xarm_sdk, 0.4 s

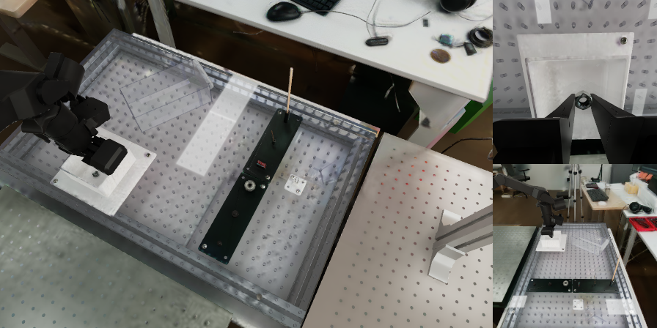R 366 247 55, 7 2 -100, 21 -98 -1, 15. Camera 320 -219 685, 34 29 -89, 64 -77 0
arm.set_servo_cartesian([366.2, 246.8, 55.0, -179.7, -4.2, 11.9])
arm.set_gripper_position(150)

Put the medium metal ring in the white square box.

arm.set_servo_cartesian([366.0, 246.6, 32.4, -179.2, -4.0, 12.1])
arm.set_gripper_position(86)
